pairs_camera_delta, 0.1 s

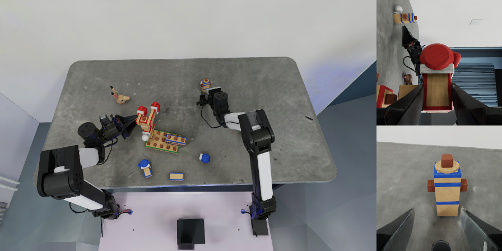R 97 -175 1086, -32 -61 73, 95 -23 22, 52. L -214 -27 854, 84 -47 27, 1 -48 -88, 31. Camera 918, 0 -48 -88

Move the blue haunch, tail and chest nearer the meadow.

R: position x=+5 y=-2 z=+8 rotation rx=+3.0 ry=+1.6 rz=+0.8 grip=+1 | L: position x=+0 y=+0 z=+0 grip=-31
